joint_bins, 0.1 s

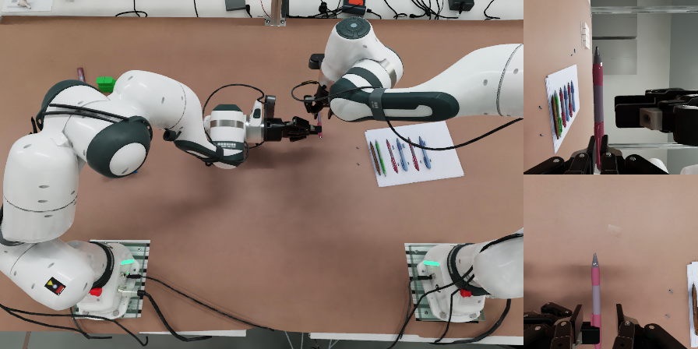R joints 17 17 25 -114 -9 129 47, 448 -136 173, -1 -1 -100, -1 -100 1, 40. L joints -33 44 -12 -107 -125 115 72, 410 -123 145, -1 -100 0, 0 0 100, 9. Camera -38 56 1038, 32 0 -95, 0 -100 0

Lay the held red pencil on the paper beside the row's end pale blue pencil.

128 128 128 128 128 129 128 116 128 128 128 128 128 128 128 0
